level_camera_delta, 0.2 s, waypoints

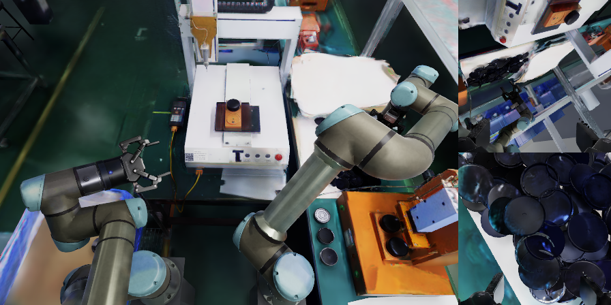R 638 898 672, -17 98 -15, -74 -3 67, 78. L -178 624 387, 82 26 50, -32 -52 79, 87. Camera 993, 1 84 54, 100 -1 0

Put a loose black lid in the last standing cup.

R499516498500500500499 L501501500500500500501
